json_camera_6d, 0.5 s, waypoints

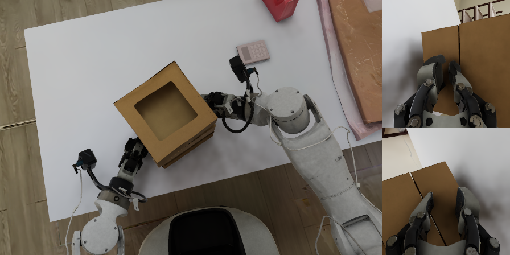R 23 -65 834, -80 -14 58, 49 40 78, 36. L -133 38 804, 29 -84 47, 33 -37 -87, 6. Camera 881, 0 -22 -98
{"right": {"position": [0.023, -0.065, 0.834], "rotation": [0.338, -0.907, 0.252, 0.488, 0.397, 0.777], "gripper": 0.036}, "left": {"position": [-0.133, 0.038, 0.804], "rotation": [-0.899, -0.404, -0.169, 0.330, -0.372, -0.868], "gripper": 0.006}}

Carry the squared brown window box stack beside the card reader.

{"right": {"position": [0.073, -0.085, 0.838], "rotation": [0.417, -0.871, 0.259, 0.452, 0.446, 0.772], "gripper": 0.037}, "left": {"position": [-0.083, -0.013, 0.805], "rotation": [-0.848, -0.512, -0.136, 0.336, -0.320, -0.886], "gripper": 0.005}}
